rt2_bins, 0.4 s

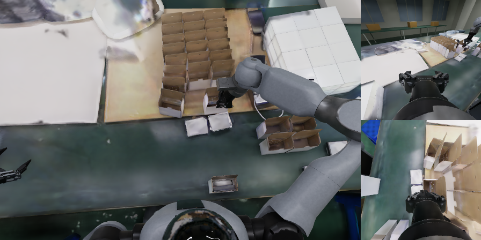R 477 -165 114, -2 25 -97, 100 5 0, 2. L 306 584 257, 73 -40 -56, -48 -88 0, 102. Camera 96 24 1178, 30 -2 -95, -8 -100 0

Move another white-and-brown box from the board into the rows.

0 75 74 128 128 127 122 253 128 128 128 128 128 128 0
